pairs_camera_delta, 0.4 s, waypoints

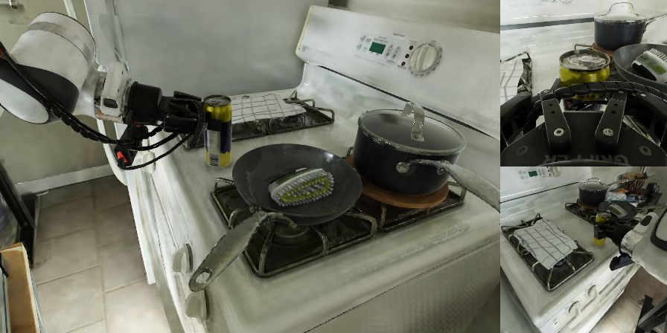R -65 -96 605, 97 16 20, 8 56 -83, 58. Camera 351, 3 -85 -53

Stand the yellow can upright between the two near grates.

position x=-1 y=+0 z=-2 rotation rx=-0.5 ry=+0.3 rz=-0.6 grip=-40
